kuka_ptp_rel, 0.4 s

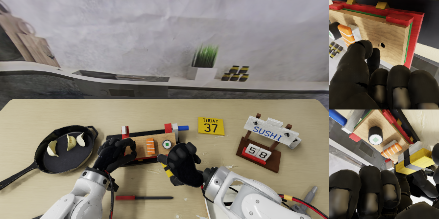R joints -81 -48 42 -103 -80 -1 -11, 410 -24 113, 19 38 -91, -80 -48 -37, 47, tips -51 -132 189, -35 -193 191, -26 -129 97, -21 -133 86, 2 -125 79. L joints 94 -70 -66 -87 47 0 17, 486 88 89, 36 -83 -44, 93 35 11, 0, tips -21 144 195, -7 145 184, -20 121 110, -9 124 99, 0 121 84. Camera 163 -12 615, 70 1 -72, 0 -100 -1

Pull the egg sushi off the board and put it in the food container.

R: PTP_REL {A1 0.23, A2 11.34, A3 1.85, A4 -2.83, A5 3.35, A6 -10.22, A7 -2.90}
R: GRIP(0.0)
L: PTP_REL {A1 0.06, A2 0.10, A3 -0.04, A4 0.00, A5 -0.07, A6 0.03, A7 -0.16}
